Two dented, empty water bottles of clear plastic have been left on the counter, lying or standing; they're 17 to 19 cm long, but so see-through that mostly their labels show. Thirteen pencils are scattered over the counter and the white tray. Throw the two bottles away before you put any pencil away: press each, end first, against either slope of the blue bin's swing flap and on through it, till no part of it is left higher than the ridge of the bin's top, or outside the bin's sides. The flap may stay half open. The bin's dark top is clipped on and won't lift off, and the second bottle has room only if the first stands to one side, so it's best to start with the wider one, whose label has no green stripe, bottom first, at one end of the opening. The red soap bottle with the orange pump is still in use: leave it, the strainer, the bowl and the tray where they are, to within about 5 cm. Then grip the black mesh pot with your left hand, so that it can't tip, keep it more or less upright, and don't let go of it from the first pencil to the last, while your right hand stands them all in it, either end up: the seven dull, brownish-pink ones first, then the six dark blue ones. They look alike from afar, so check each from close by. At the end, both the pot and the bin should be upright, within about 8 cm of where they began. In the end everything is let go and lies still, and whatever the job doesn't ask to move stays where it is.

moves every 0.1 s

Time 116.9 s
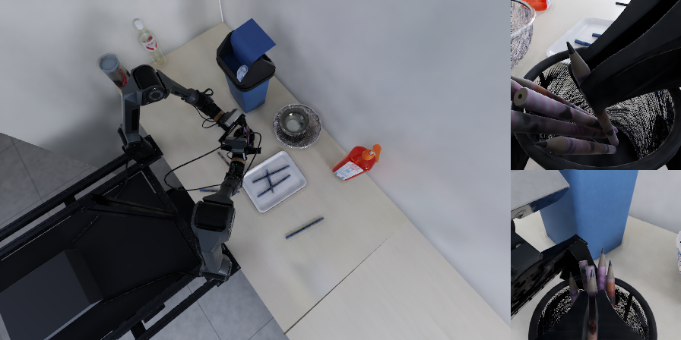C576 R489701342513531594599500486007 L489712339572541444439500421086

R505494502
R505494502
R505495502
R505495502
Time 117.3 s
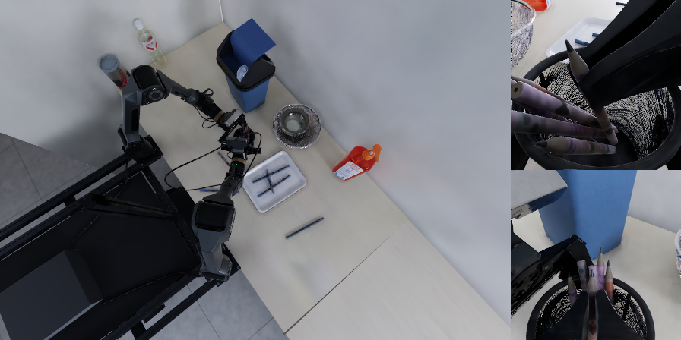C576 R489701342514531594599500486007 L489712339572541444439500421086

R504495502
R502495502
R501495502
R500495503
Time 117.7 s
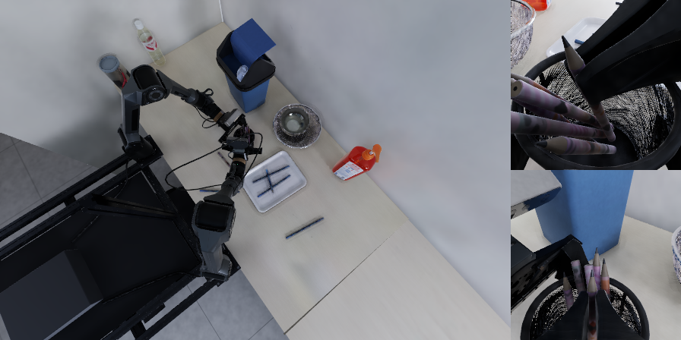C576 R490701341514531594599500485007 L489712339572541444439500421086

R500496502
R500496502
R500498501
hold
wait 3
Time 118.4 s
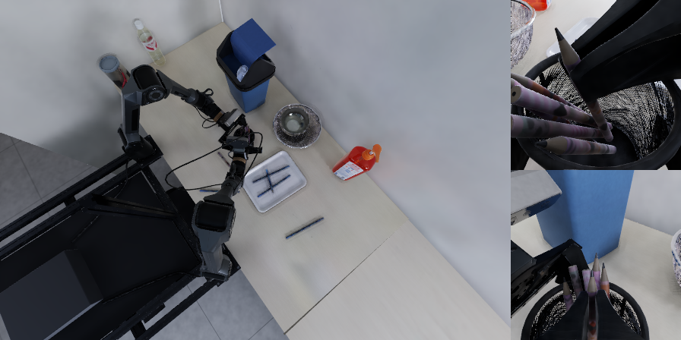C576 R490701342514530594599500485007 L489712339572541444439500421086

R500500500500500500520
R499499500500500500520
R499500500500500500514
hold
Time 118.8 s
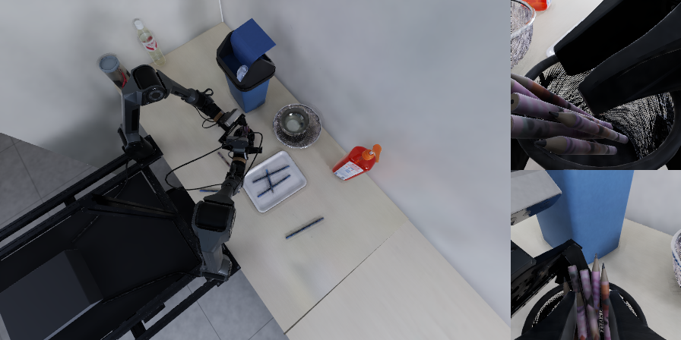C576 R490701342514530594599500485025 L489712339572541444439500421086

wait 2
R499498498499501502500
R499497495499502505500
R498494489497504511500
R497492484496506517500
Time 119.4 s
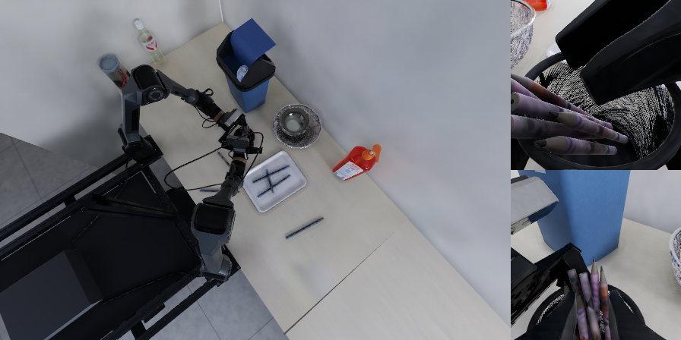C576 R490698341515531594598506482025 L489712339572541444439500421086

R496492479495508521500
R494493477494509523500
R491495477493509524500
R490495477493509525500
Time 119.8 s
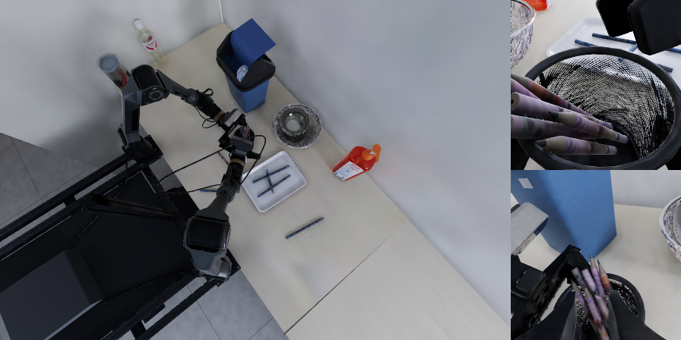C576 R489694335516538591592528472025 L489712339572541444439500421086

R489497476493509525500
R489499476493509524500
R488502476493509524500
R488504476492509524500
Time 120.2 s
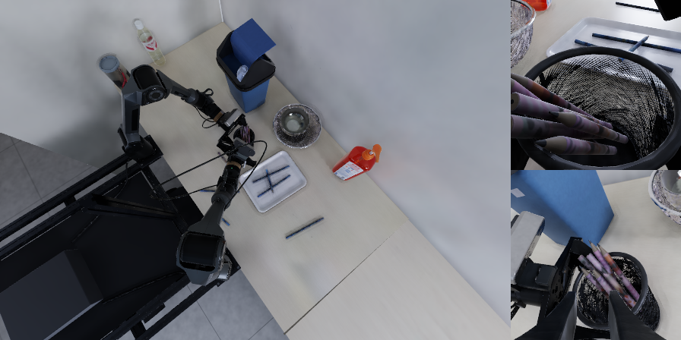C576 R486692329515546587578549461025 L489712339572541444439500421086

R487507476492510523500
R487510477491510523500
R487513478490510522500
R487515479489510523500
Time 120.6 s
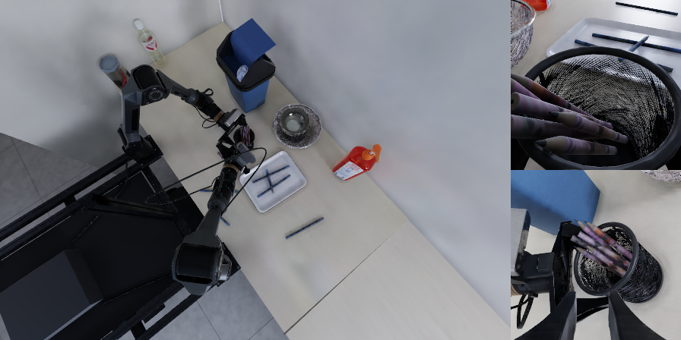C576 R483693324512556582558563449025 L489712339572541444439500421086

R487516481489511522500
R488517482488511522500
R488517484488511520500
R489515486489512520500
